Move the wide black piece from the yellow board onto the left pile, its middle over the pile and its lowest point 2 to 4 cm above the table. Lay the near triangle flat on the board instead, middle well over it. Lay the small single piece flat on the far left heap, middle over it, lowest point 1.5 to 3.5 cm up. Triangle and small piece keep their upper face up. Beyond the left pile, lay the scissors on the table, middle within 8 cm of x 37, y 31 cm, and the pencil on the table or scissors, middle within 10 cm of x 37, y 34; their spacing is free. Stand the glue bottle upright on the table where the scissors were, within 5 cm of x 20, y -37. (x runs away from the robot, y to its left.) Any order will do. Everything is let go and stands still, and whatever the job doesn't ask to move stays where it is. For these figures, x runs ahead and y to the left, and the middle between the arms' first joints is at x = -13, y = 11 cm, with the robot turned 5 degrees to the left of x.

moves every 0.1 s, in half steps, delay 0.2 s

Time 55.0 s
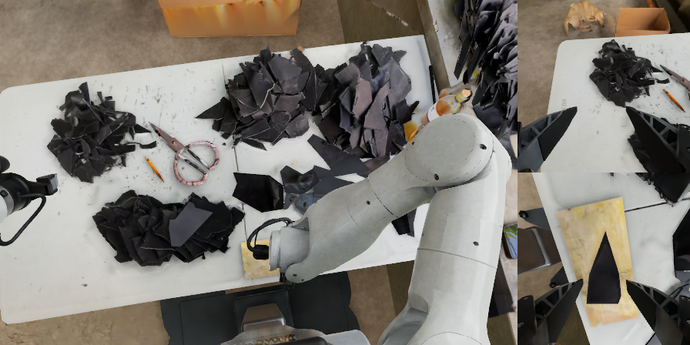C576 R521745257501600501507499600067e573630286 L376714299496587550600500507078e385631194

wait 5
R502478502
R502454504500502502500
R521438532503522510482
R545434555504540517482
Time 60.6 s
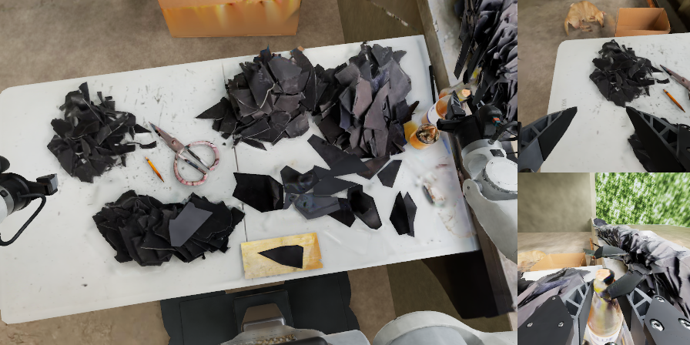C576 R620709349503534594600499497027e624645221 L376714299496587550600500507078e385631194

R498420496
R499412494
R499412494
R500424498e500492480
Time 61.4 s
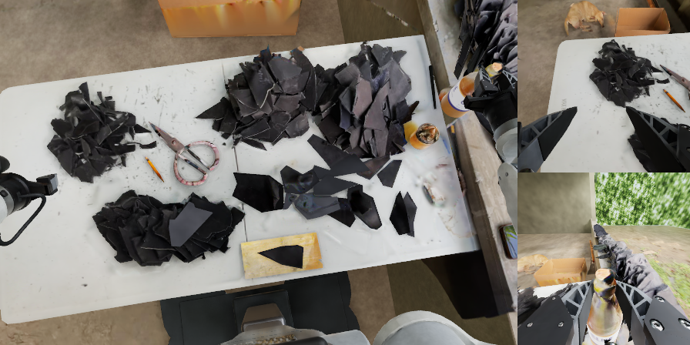C576 R620681349503535594600499497027e624645211 L376714299496587550600500507078e385631194

R500494502
R500494502
R500494502
R500494502
R500494502
R500494502
R500494502
R500496500
hold
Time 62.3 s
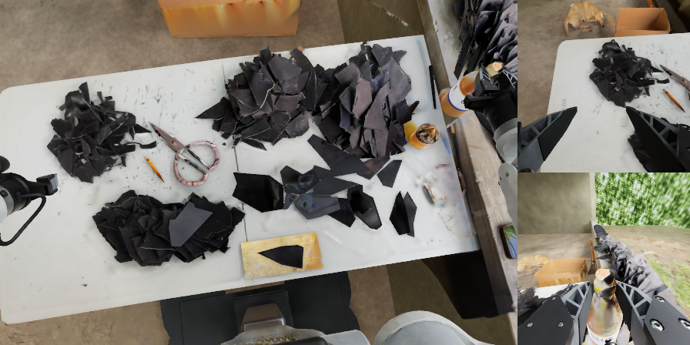C576 R620680349503535594600500497027e624645211 L376714299496587550600500507078e385631194

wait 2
R499500472
R497500445
R501506410
R501508386
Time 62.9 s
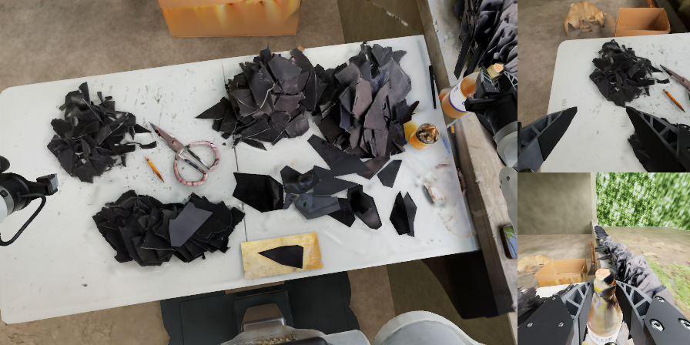C576 R620679345503534594600499498027e623646206 L376714299496587550600500507078e385631194

R504512374e456490377
R505514372e448472378
R504532378
R505542384
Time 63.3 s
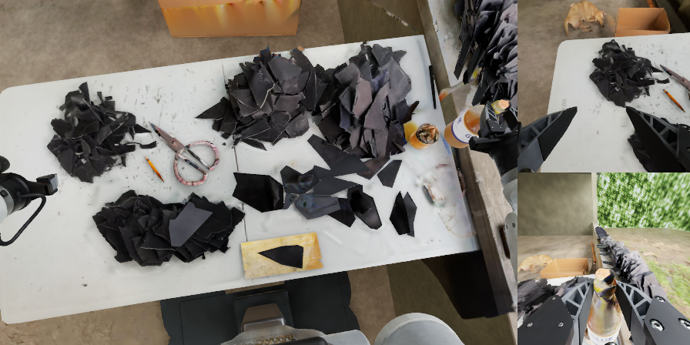C576 R618678324502532595600499498027e616648186 L376714299496587550600500507078e385631194

R508566418
R507588452
R504594478e509498509
R503586492e518502522
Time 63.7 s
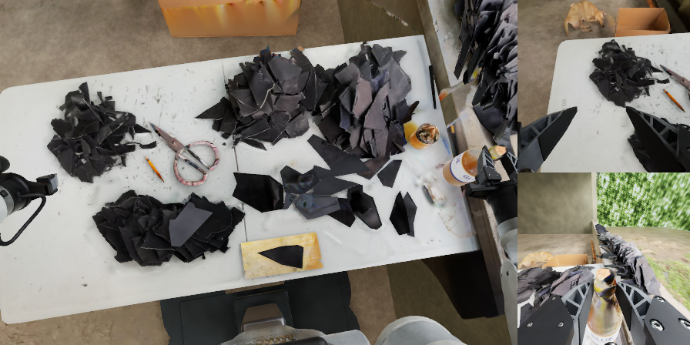C576 R618688306503533594600499497027e607645170 L376714299496587550600500507078e385631194

R498576500
R498562504
R497534506
R498518504
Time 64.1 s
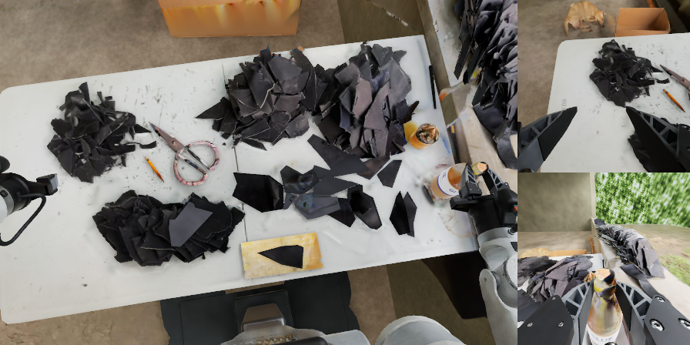C576 R619705303503534594600499497027e608646173 L376714299496587550600500507078e385631194

R498512504
R500516502
R500508502
hold
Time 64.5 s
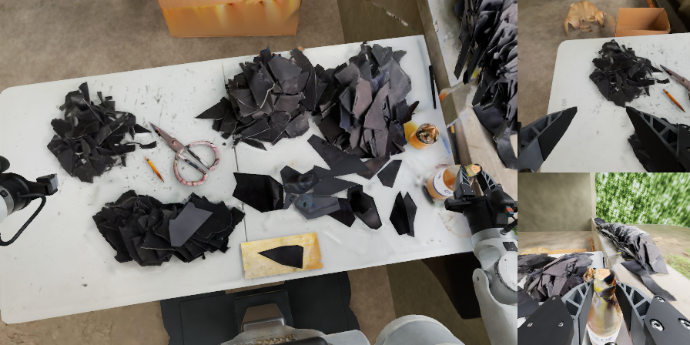C576 R619709304503534594600499497027e609648175 L376714299496587550600500507078e385631194

R498500502500500500524
R498500502500500500524
R496502500500498500520
R496506498
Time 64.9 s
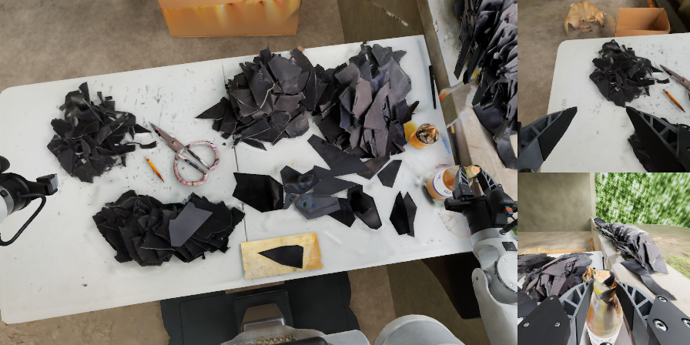C576 R619709304504534594600499497039e609648175 L376714299496587550600500507078e385631194

R498508498
R500508498
R500508496
R498508496
R498508496
R498508496
R500508496
R500508496
R500508498
R498508498
R498506498
R498504498
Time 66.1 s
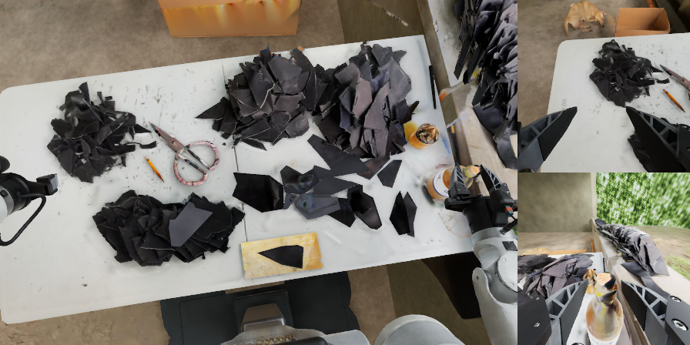C576 R619709304503533594600499497050e609649175 L376714299496587550600500507078e385631194

R498506498
R498504498
R500504498
R500504498
R498506498
R498506498
R500506498
R500506498
R498506498
R498506498
R498506498
R498506498
R500506498
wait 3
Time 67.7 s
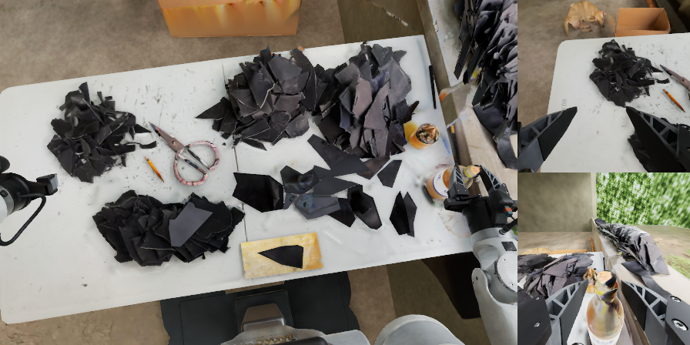C576 R619709304503534594600499497050e609648175 L376714299496587550600500507078e385631194

R498496482
R497488466
R500476444
R501466430
R504452436
R505440448
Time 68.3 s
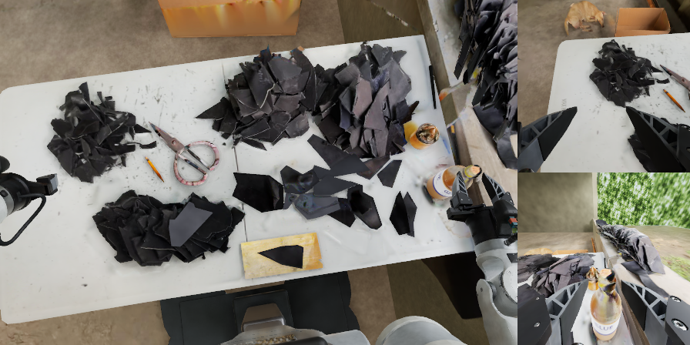C576 R618705297502533594600499499050e606644169 L376714299496587550600500507078e385631194

R502448464
R503464474e482456480
R501482486e493472493
R501496492
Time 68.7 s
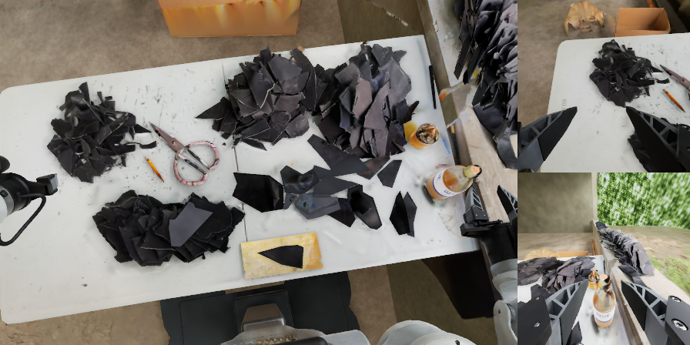C576 R618694289502533594600499498050e599635161 L376714299496587550600500507078e385631194

hold
hold
hold
L529504493494506501494
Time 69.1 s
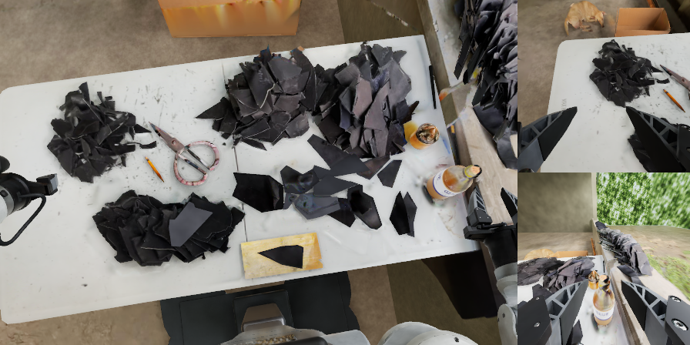C576 R618693288503534594600499498050e598632160 L376714299496587550600500507078e385631194

L560508484490512503494
L601510478485522505500
L622514470479526506500
L634516467477530508500
L636518465479532512500
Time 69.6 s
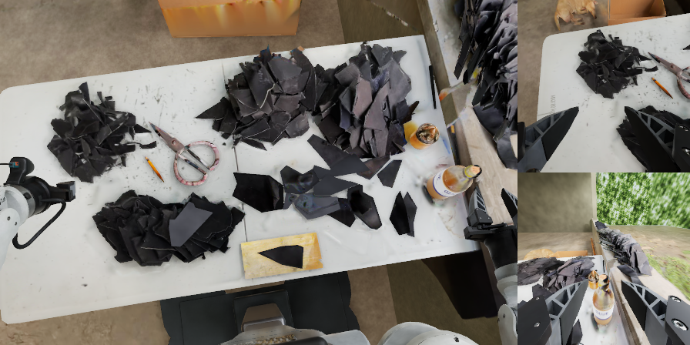C576 R619693288503534594600499497050e598632160 L390715295498591542600504497073e385630195

L636518463479534512500
L639518459479534512500
L634518461480532516500e514492602
L636520461480534516500e528498619
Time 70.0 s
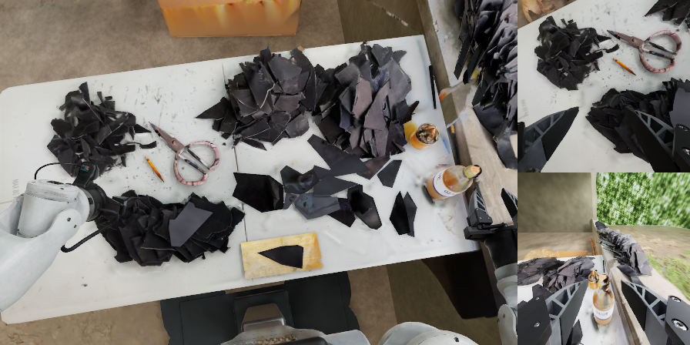C576 R619692288503534594600499497050e598632160 L417718288497596528596510475073e386627208

L634524463481534514500
L626524466484532517500
L605538470488528515500
L589554475491524513500
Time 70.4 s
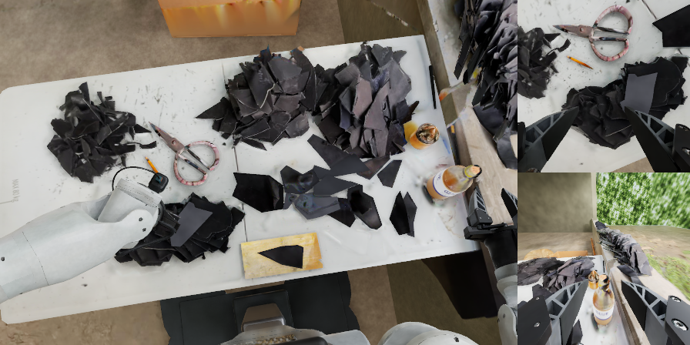C576 R618692288503534594600499497050e598632160 L444723281490598516587516453073e393625232

L548558485493512507500
L517554494496506502500
L498532496
L498512496
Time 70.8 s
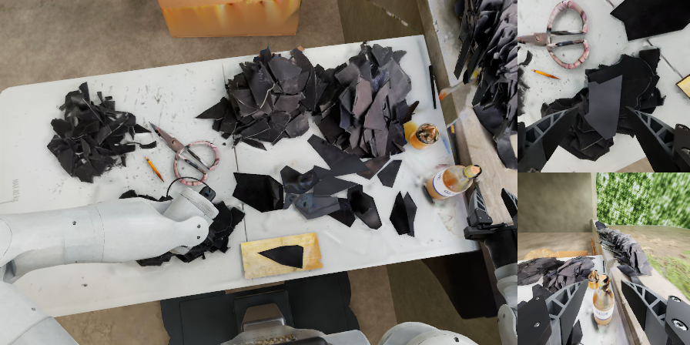C576 R618692288503534594600499497050e598632160 L458732277485598512578519441073e405628251

hold
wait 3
L500504498
L500508498
L498510498
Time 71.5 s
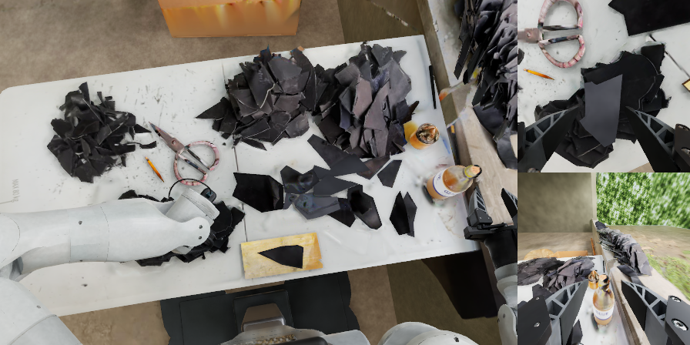C576 R618692288503534594600499497050e598632160 L458735277485598512578519440073e406630251

L498508498
L498508498
L500506500
L500506500e507494509
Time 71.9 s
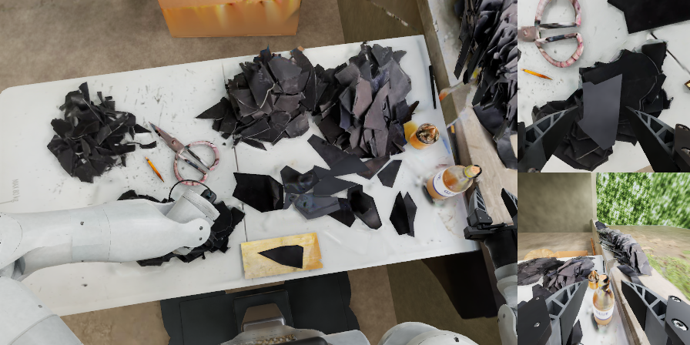C576 R618692288503534594600499497050e598632160 L458736277485598512578519440073e406631251

L500506500e509492509
L500500500
hold
hold
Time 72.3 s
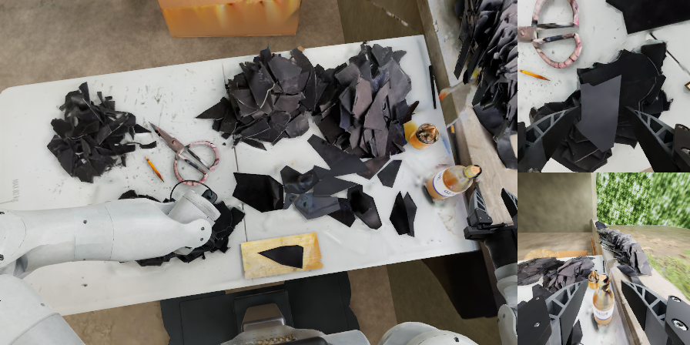C576 R618692288503534594600499497050e598632160 L459737277485598512578519440073e407630253

hold
hold
hold
L500500500500500500460
L500500500500500500460
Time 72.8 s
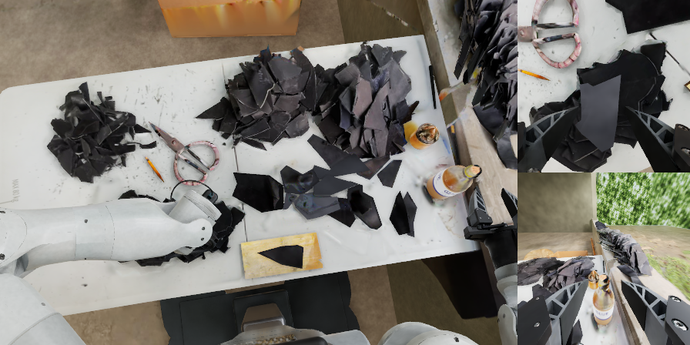C576 R618692288503534594600499497050e598632160 L459737277485598511578519440073e407630253

L500500500500500500460
L500498500500500500461
L500498500500500500474
L500500502500500498492
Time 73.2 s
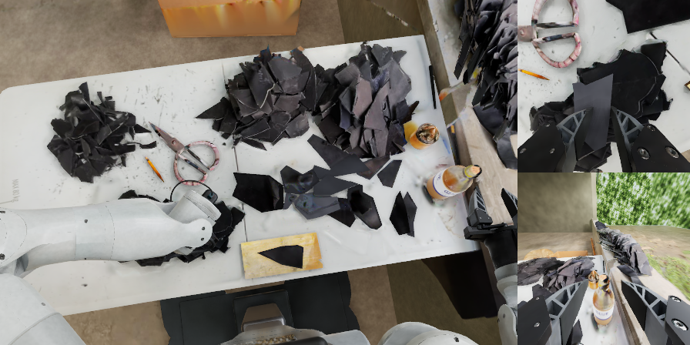C576 R618692288503534594600499497050e598632160 L459737276485598511578519440017e407630253

hold
hold
hold
L500494500
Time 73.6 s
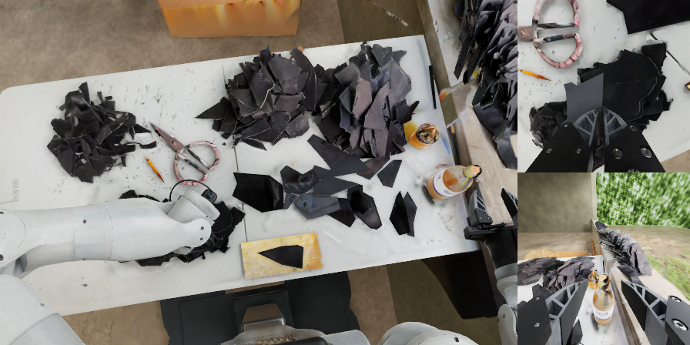C576 R618692288503534594600499497050e598632160 L459737277486598512578518440000e407630253

L500490500
L502484500
L504480500
L504480500
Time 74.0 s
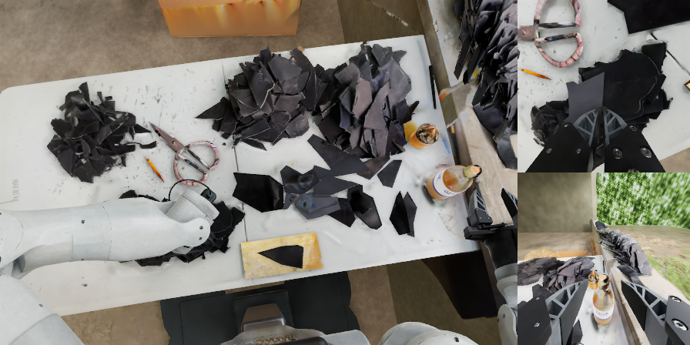C576 R618692288503534594600499497050e598632160 L458736276486598511578518440000e406629252

L502482500
L502490502
L502496502e506490505
Le506492505
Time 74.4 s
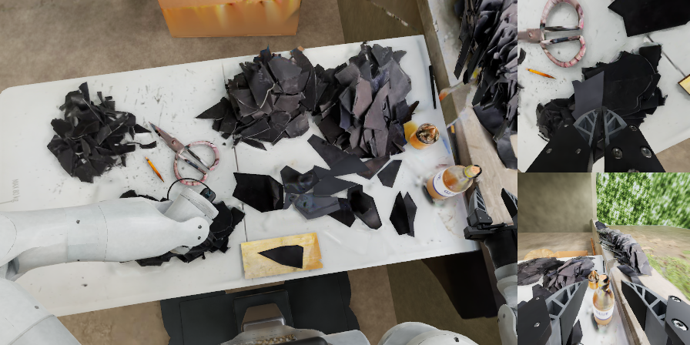C576 R618692288503534594600499497050e598632160 L458733276486598511578518440000e406627252

hold
hold
hold
L502476498
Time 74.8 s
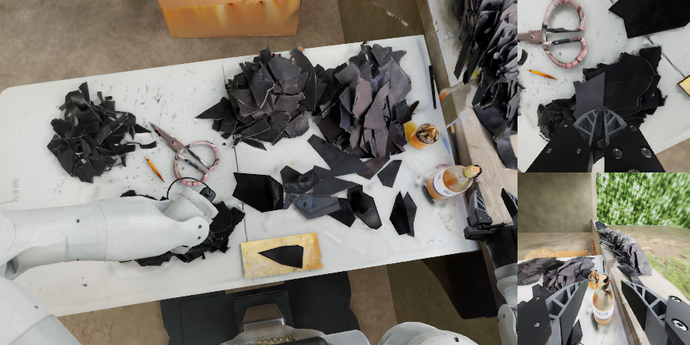C576 R618692288503534594600499497050e598632160 L458733277486598512578518440000e406625251

L502452498
L463436510505498494540
L424434517507494489540
L390452517508486485540
L376468516508486481540
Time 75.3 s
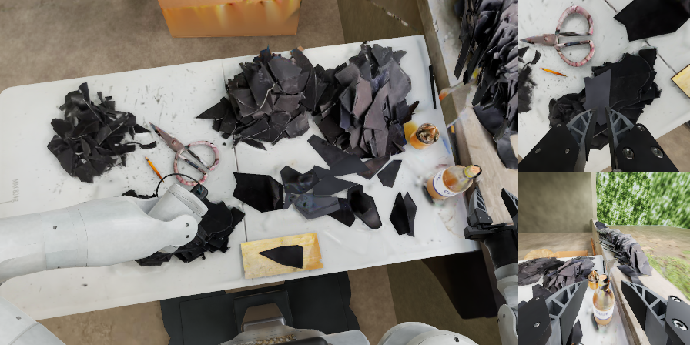C576 R618692288503534594600499497050e598632160 L453723277488599512579517441021e400621243

L366476513508484481534
L364478517508482481519e473504367
L368478517508484483505
L367476521510486483500
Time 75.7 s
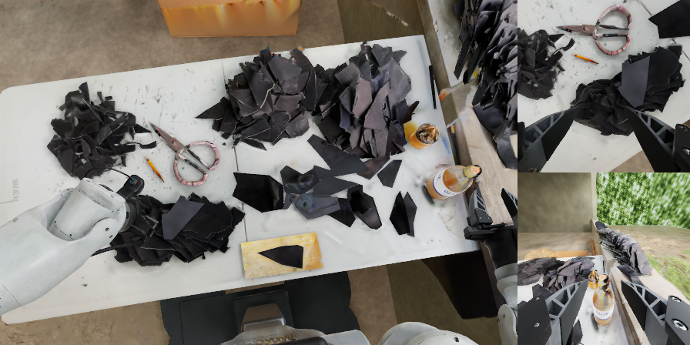C576 R618692288503534594600499497050e598632160 L429717280501599516585508448076e386624212

L398480516509488487500
L424486513507490491500
L463492508505494494500
L485496505
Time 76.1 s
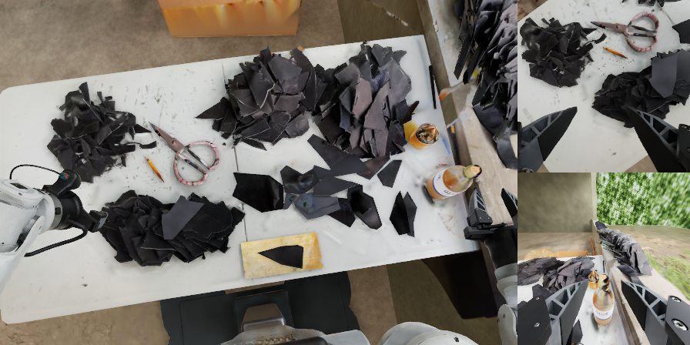C576 R618692288503534594600499497050e598632160 L406713283510597522589501454078e385629195

hold
hold
hold
hold
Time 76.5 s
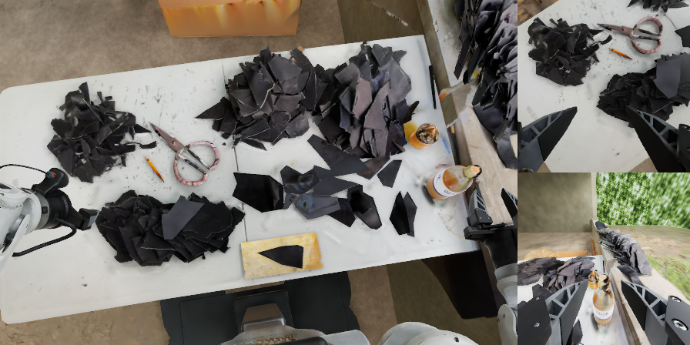C576 R618692288503534594600499497050e598632160 L403713283511597523590500456078e385631194

hold
hold
hold
hold
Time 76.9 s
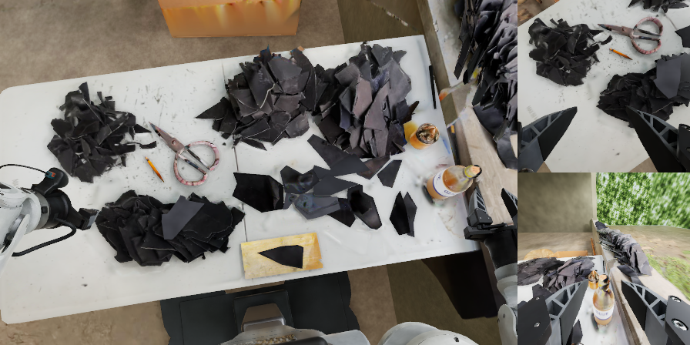C576 R618692288503534594600499497050e598632160 L403713283511597523590500456078e385631194

hold
hold
hold
hold
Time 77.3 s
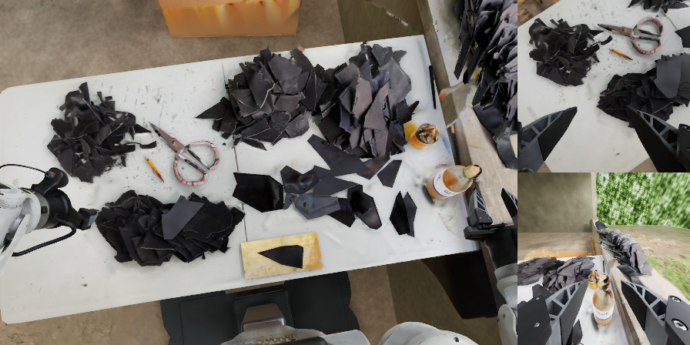C576 R618692288503534594600499497050e598632160 L403713283511597523590500456078e385631193

hold
hold
hold
hold
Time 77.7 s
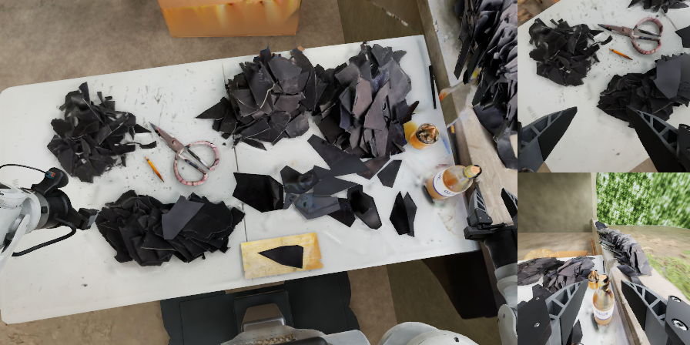C576 R618692288503534594600499497050e598632160 L403713283511597523590500456078e385631193

done
